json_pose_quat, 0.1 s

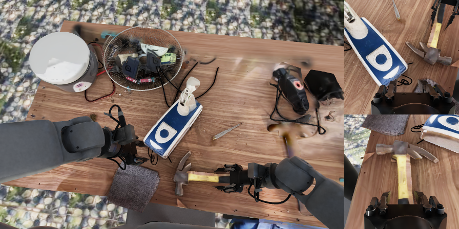R 253 -152 21, -1 61 -79, 100 0 -1, 51. L 303 102 135, 14 -39 -91, -94 -33 0, 44. Camera 128 -4 927, 38 4 -93, 9 -100 0
{"right": {"position": [0.253, -0.152, 0.021], "rotation": [0.232, -0.671, -0.667, -0.225], "gripper": 0.051}, "left": {"position": [0.303, 0.102, 0.135], "rotation": [0.121, 0.798, -0.565, 0.171], "gripper": 0.044}}

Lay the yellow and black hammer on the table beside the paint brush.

{"right": {"position": [0.269, -0.154, 0.039], "rotation": [0.234, -0.654, -0.684, -0.223], "gripper": 0.052}, "left": {"position": [0.297, 0.071, 0.128], "rotation": [0.125, 0.785, -0.583, 0.168], "gripper": 0.045}}
